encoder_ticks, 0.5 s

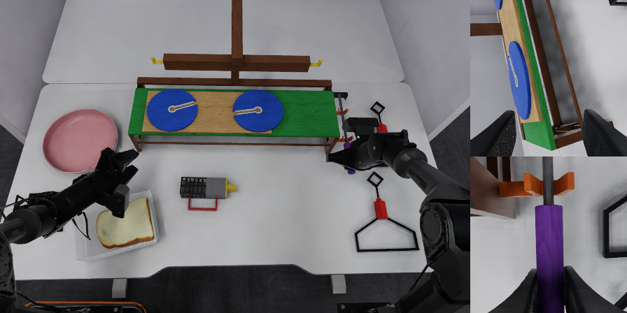R joints -1 108 -63 -3 32 1, 396 -323 56, 30 -1 -96, -2 -100 1, 18. L joints 17 96 -28 65 -52 63, 358 237 136, 74 -54 -41, -33 24 -91, 47. Camera 13 6 849, 45 -2 -89, -1 -100 2
2034,3275,1336,2014,2410,2062,18,2241,3146,1727,2790,1462,2763,47

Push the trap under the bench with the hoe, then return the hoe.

2057,3141,1412,2006,2379,2089,0,2241,3146,1727,2790,1462,2763,47
